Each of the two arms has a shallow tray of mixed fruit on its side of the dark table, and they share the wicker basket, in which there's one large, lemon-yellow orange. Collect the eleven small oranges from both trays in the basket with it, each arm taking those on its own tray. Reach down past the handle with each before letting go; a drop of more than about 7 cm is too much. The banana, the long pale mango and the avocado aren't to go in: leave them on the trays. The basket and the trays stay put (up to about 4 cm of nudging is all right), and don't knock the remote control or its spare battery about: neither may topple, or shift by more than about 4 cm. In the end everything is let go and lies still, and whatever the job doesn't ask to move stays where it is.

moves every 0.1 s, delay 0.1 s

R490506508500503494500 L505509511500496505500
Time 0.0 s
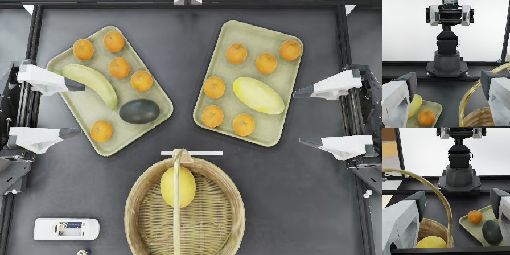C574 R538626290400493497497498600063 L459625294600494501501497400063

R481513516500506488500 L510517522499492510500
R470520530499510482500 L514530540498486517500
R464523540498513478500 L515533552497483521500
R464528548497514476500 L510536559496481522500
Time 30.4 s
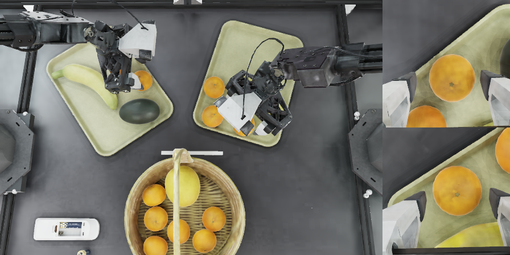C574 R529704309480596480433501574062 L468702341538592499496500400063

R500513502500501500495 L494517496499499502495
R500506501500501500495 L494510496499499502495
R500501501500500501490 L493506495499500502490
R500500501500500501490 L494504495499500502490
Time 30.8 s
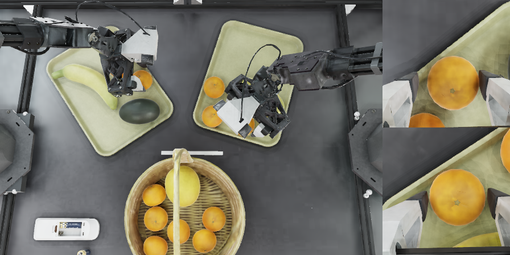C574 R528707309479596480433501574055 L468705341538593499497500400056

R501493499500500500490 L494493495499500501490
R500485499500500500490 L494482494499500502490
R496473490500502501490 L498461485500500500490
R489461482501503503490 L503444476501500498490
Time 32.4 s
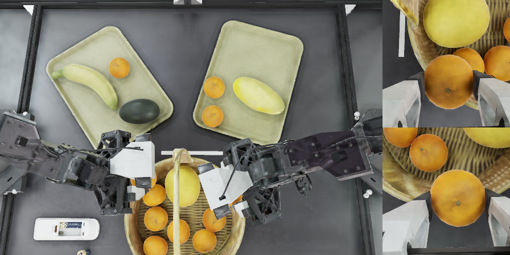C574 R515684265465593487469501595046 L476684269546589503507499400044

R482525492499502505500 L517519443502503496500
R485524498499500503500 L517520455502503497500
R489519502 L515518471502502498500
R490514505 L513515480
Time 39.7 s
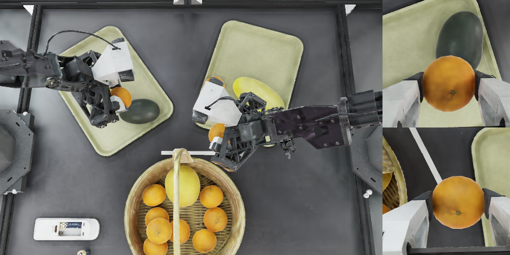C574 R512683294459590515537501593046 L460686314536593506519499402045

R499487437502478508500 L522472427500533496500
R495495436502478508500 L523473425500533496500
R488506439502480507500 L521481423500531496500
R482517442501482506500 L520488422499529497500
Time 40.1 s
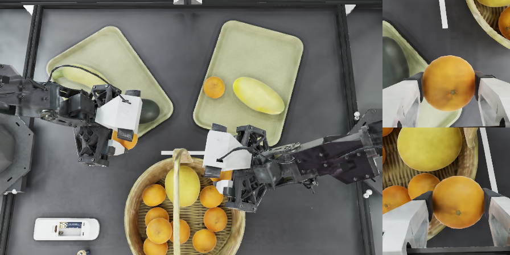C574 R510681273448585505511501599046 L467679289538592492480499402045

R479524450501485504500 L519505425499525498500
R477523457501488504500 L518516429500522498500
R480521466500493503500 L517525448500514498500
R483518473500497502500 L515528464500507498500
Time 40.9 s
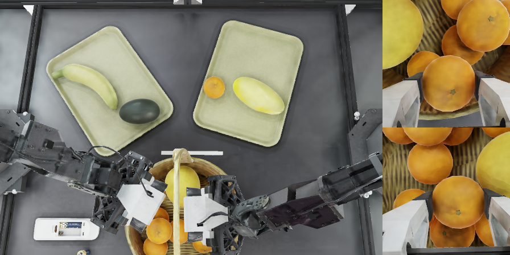C574 R499695255444583499498499600051 L475693263536592481454500411051

R500501493499499500511 L501499497499501499512
R499499495 L500500498
R499498496 L501499498
R500498496 L500500498
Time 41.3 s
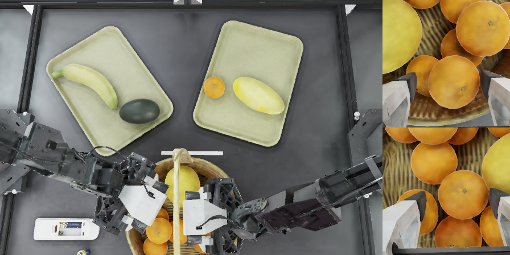C574 R499696254444583499497499600062 L475693262536591481454499411063

R500498496 L500499498
R499498497 L499500499
R500499498
hold
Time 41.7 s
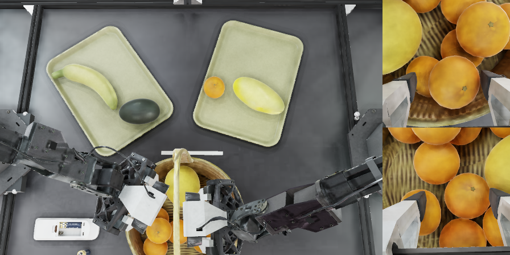C574 R499695254444583498496500600062 L475693262536591480454499411063

hold
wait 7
R506490508 L495489500
R512482516 L489479501
R522471534500503498500 L475468499500500498500
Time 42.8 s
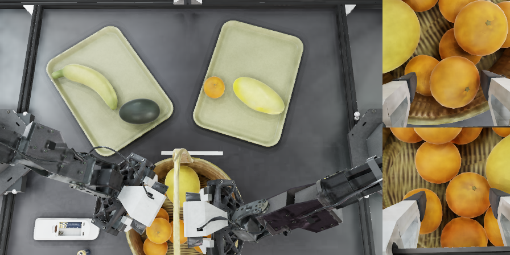C574 R501693254444583497495500600062 L474691262536591480453499412063

R530469550500507497500 L463462497499500496500
R529472566499512495500 L456463490499500496500
R526478573499514493500 L454466486499500496500
R516486576499515492500 L460475485
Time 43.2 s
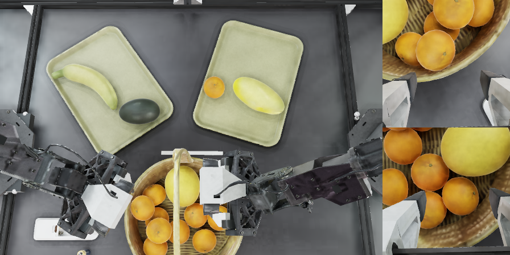C574 R509683272448585502504500600062 L460678259540589479454500411063

R510493578499516492500 L467483487
R504498577498516492500 L481492494
R498499577498516493500 L491499498
R496501576498515493500 L498502501
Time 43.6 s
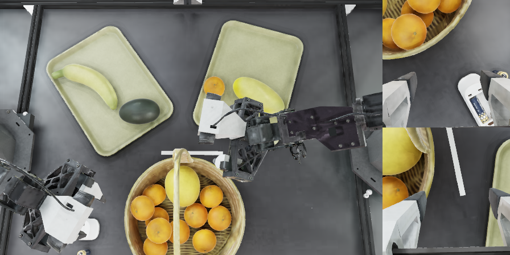C574 R511681295456589509520501598062 L452673255541589479453500412063

R498507577498514493500 L501502502
R501515574498511493500 L500501502
R503520573499509495500 L501501502
R502525557499506497500 L500501502
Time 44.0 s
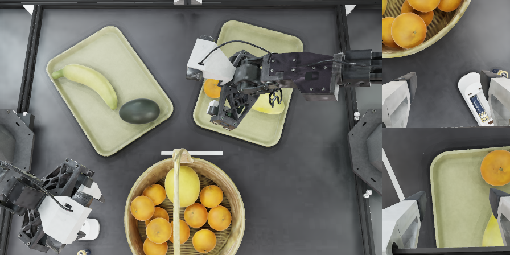C574 R511684324465593513535500594062 L452673255541589479453501412063

R500527544499503499500 L501501502
R500519523 L500502501
R499509510
R499504503
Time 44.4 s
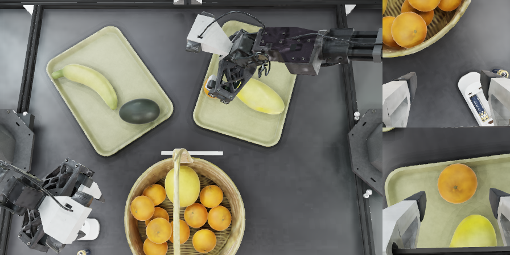C574 R511690334466593514538501592062 L452673256541589479453501412063

R499503502
R500502502
R500502502
hold
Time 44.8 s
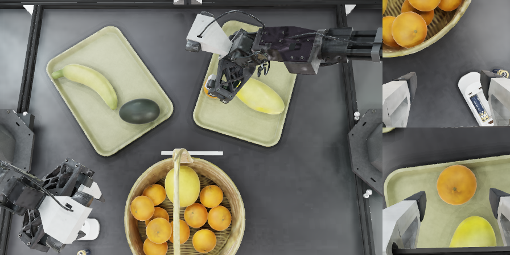C574 R511690334466593513538501592062 L452673256541589479453501412063

hold
hold
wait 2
R500514501
R501529502
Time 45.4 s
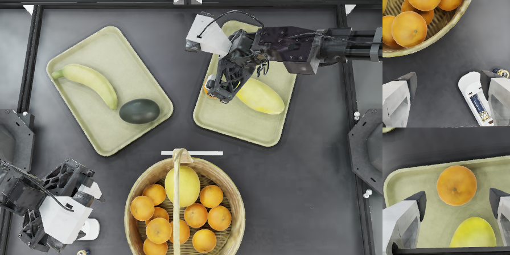C574 R510691335465593513538501593062 L452673256541589479453501412063

R502540501
R505544499
R506537498
R506529498
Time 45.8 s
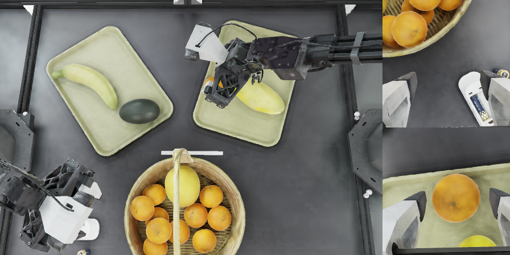C574 R509703335465593514538501593062 L452673256541589479453501411063

R505517499500501498495
R506511498500500498495
R506506497500500498490
R505504497500500499490
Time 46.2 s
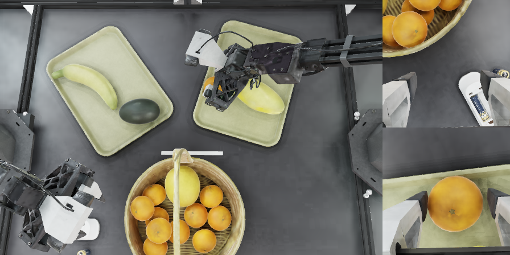C574 R510707336465593514538500593056 L452673256541589479454501411063

R506494492499500498490
R506483488499500498490
R506468472500496500490
R504455454501491503490
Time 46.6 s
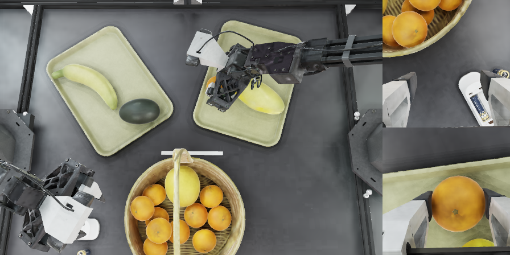C574 R511705334467594513539500592046 L452673256541589479454501411063

R503453436501485504490
R505456427500482504495
R506461424500479505495
R507464423500477505495
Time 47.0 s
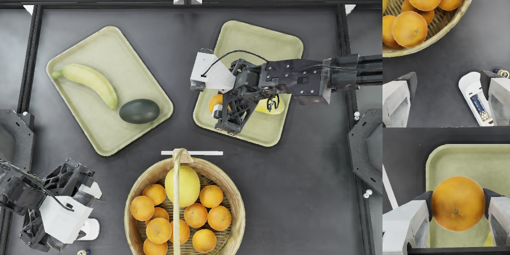C574 R512689311461592507520501598046 L452673256541589479454501411063

R506469422500477505505
R506475421500477505500
R503487419500477505500
R501496419500477505500
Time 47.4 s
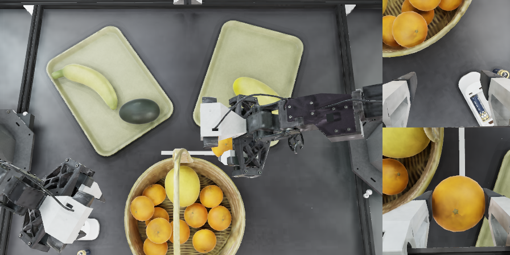C574 R513681284456590496493501600046 L452673256541589479454501411063

R495508422500480504500
R490520427500483503500
R486526441500489502500
R483525454500495502500
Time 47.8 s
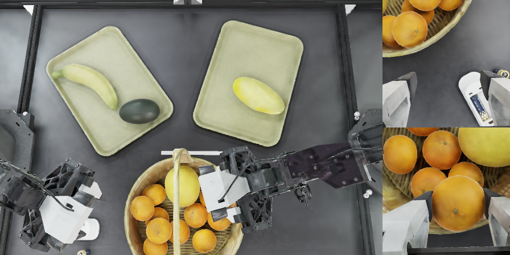C574 R510687259455588486472500596046 L452673256541589479454501411063

R485522470
R486518480
R491510488500499501517
R495503493500499501517
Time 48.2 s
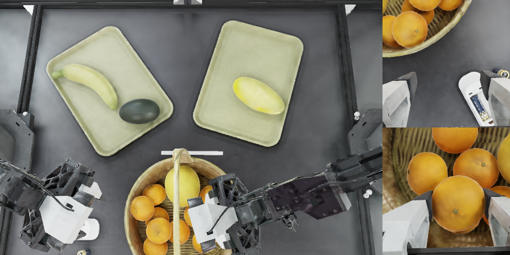C574 R506694252454588486471500596051 L452673256541589479454501411063

R499501496500499501511
R499498496
R500499496
R501499496
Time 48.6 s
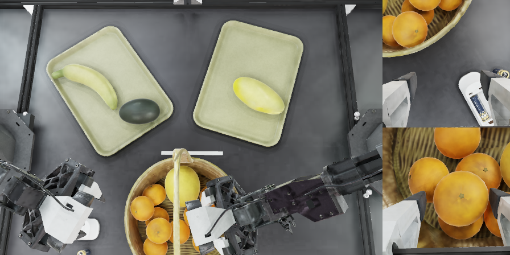C574 R506694252454587486471500596062 L452673256541589479454501411063

R501500497
R500499498
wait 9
R506489501
R513480502
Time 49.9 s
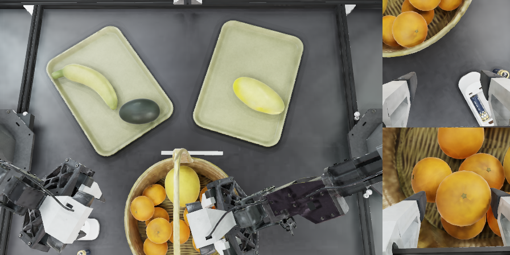C574 R506694251454587486470500595062 L452673256541589479454501411063

R525467502
R536461503
R538460497
R535461492
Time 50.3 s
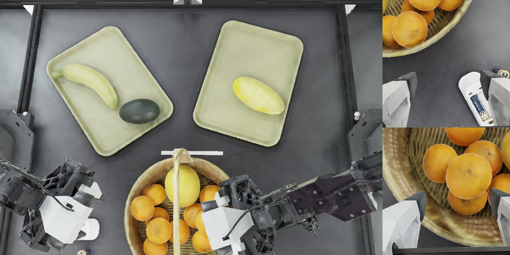C574 R513683250453587485470500596062 L452673256541589479454501411063

R534473490
R534484492
R523494496
R513499501
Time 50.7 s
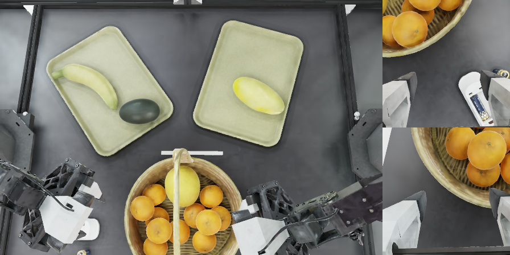C574 R524673245453587485470500595062 L452673256541589479454501411063

R506503505
R504503506
R502502506
R502502505
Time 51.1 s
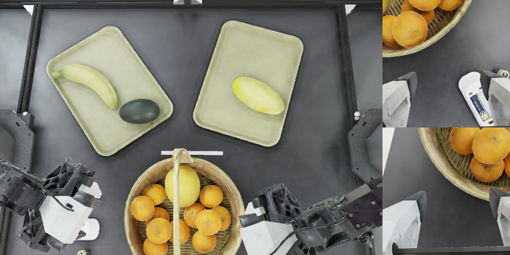C574 R525673245453587485469500595062 L452673256541589479454501411063

R502502504
R501501503
R500501503
R499500502
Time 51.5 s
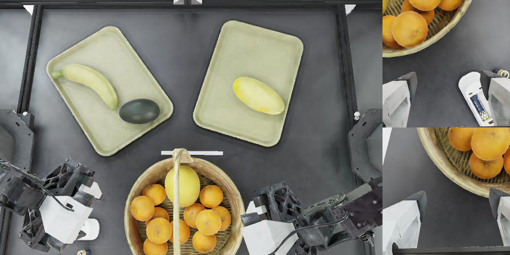C574 R526673246453587485469500595062 L452673256541589479454501411063

hold
hold
hold
hold
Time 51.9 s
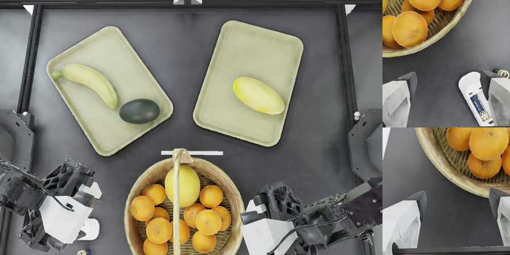C574 R526673246453587486470500595062 L452673256541589479454501411063

hold
hold
hold
hold
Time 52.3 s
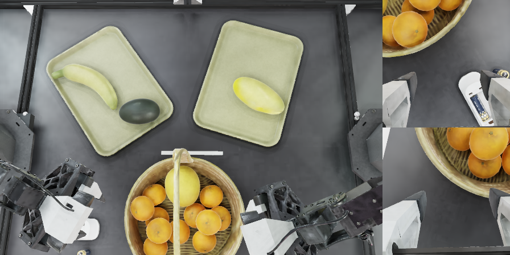C574 R526673246453587486470500595062 L452673256541589479454501411063

hold
hold
hold
hold
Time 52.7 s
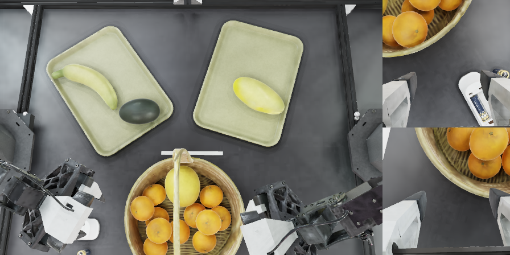C574 R526673246453587486470500595062 L452673256541589479454501411063

hold
hold
hold
hold
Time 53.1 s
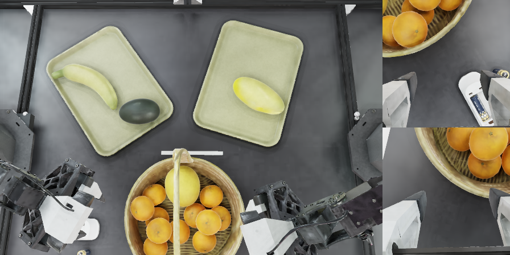C574 R526673246453587486470500595062 L452673256541589479454501411063

done
